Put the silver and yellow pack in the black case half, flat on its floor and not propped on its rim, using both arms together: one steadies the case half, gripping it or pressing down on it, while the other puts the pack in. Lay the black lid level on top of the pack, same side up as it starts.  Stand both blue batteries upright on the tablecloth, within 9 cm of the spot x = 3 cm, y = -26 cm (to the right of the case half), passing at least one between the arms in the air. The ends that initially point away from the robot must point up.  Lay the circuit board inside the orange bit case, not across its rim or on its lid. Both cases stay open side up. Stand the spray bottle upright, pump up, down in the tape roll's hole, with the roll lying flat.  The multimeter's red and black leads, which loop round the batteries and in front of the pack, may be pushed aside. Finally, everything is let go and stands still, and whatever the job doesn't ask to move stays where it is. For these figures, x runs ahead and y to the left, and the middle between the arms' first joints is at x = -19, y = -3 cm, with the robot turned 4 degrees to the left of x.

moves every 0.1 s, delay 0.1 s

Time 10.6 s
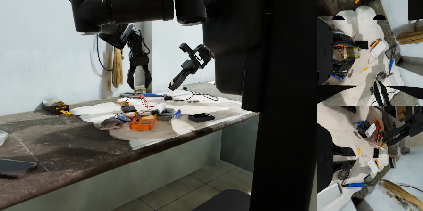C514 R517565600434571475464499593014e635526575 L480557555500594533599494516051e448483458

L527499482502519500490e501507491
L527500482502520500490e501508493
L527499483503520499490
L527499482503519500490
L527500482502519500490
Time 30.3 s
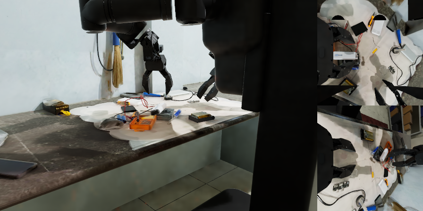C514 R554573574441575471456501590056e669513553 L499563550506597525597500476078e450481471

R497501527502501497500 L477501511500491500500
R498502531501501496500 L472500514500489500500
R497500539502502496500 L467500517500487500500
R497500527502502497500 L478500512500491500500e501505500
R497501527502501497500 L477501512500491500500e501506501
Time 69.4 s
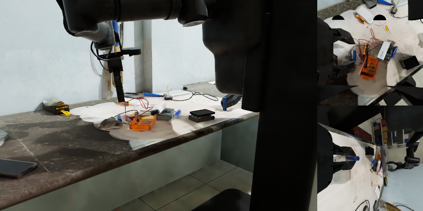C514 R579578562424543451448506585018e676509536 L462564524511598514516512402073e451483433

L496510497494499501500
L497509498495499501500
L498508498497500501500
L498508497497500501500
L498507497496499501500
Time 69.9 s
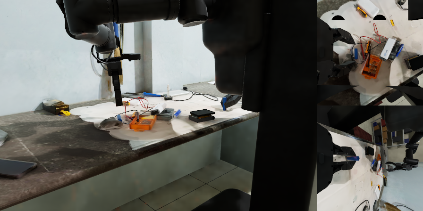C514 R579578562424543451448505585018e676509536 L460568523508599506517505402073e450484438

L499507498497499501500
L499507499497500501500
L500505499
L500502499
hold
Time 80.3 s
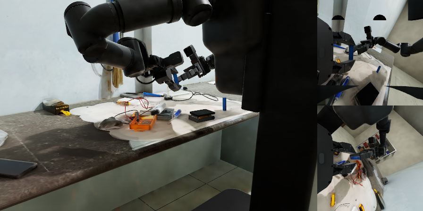C514 R523547557446517417431547554039e638523577 L523547554547535581521585452062e455496431

R497501493
R495499494
R495499494
R495498495
R496498495
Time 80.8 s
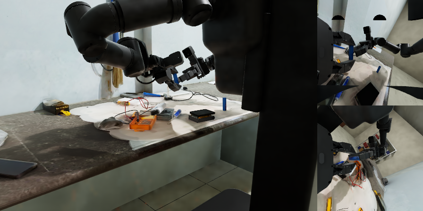C514 R522547553446517417431548554039e637524576 L523547555547535582521585452062e455496431

R496498495
R496499496
R497499498500500500461
R499499499500500500461
R500499500500500500471
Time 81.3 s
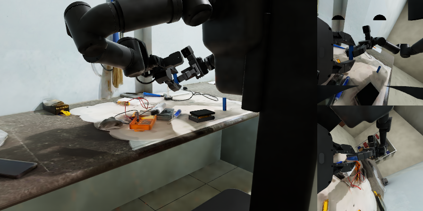C514 R520547551446517417431547554024e636525575 L523547554547535581521585452062e455496431

R500499500499499500483
R500499500500499500483
R501499499500500500483
hold
R501498499
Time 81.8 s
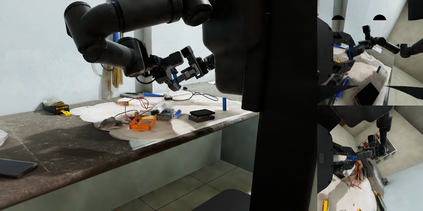C514 R520547551446517417431547555018e636525575 L523547555546535582521585452062e455496431

hold
hold
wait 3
L500500500500500500522
L499500500500500500522
L499500500500500499519
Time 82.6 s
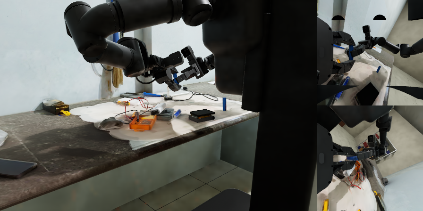C514 R520547551446517417431548554018e636525575 L523547555547534582521585452068e455496431

R500502502 L500500500500500499509
R500502502
R500502501
R500502501
R500501501
R508504509 L495496490
R517507517 L489492480
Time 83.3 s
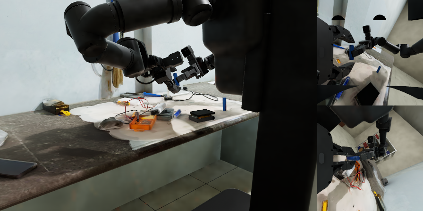C514 R521546551447516417430547554018e637525575 L523546554547534582521585452082e455495430

R526511522504503500490 L484489474
R531511520507504501490 L484487473
R534511517507504501490 L483487473
R523508511504503500490 L489491482
R523509511505503500490 L492494488
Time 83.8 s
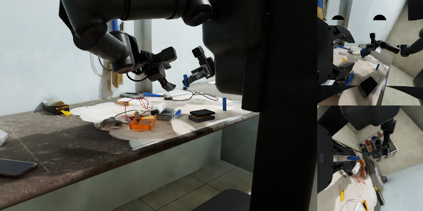C514 R532550559443520420431542559018e647520574 L516542542547534581522585452082e458486418

R528508513507504501490 L494493488
R534512516508505500490 L492493487
R524509510505503500490 L495495491
R524509510505503500490 L498497496
R529509514507504501490
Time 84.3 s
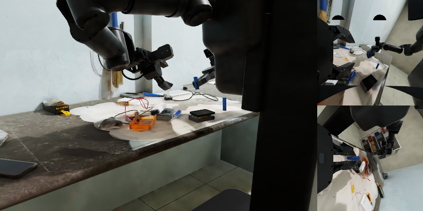C514 R546553565438527426434534567018e660511570 L512539536547534582522585452082e460481412

R535512516508505500490e524486482
R525510511505504500490e516493484
R524508511505504500490
R530509514507504501490
R535511516507505501490
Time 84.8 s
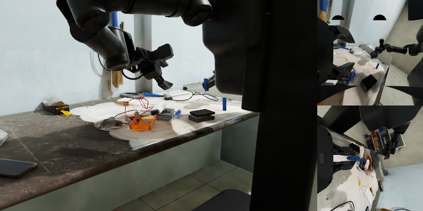C514 R559557571433534434438524575018e669506564 L512539536547534582522585452082e461480412

R525509511504504500490
R523513510505504500490
R526517513508505501490
R529520514508506501490
R520514509505504501490e503507481
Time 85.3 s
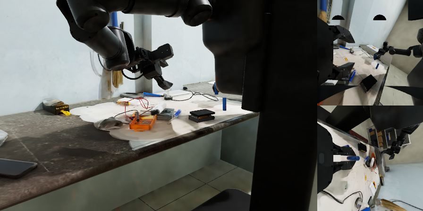C514 R572563577428539443443514581018e674505555 L513539536547534582522585452082e461480412

R509517505504503500490e498511486
R502519503505503501490
R500519502504503501490
R501517501503503501490
R500513502
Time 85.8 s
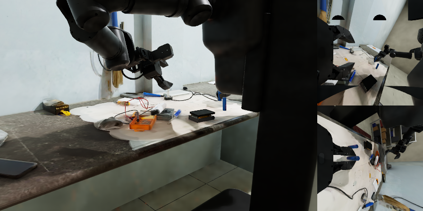C514 R576571579425542450447506585018e674509549 L513539536547534582522585452082e461480412

R500511501
R500508501
R500508501
R500508501
R500508500
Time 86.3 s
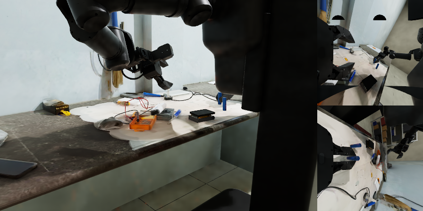C514 R577576579424542451448505585018e672512548 L513539536547534582522585452082e461480412

R500508500
R500505500
R500502500
hold
hold
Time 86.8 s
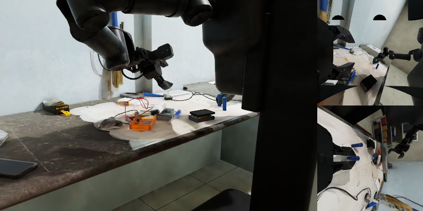C514 R576578579424542451448505585018e671513548 L513539536547534582522585452082e461480412

hold
R500501500500500500524
R500501501500500500524
R500501500500500500520
R500501500500500500508
hold
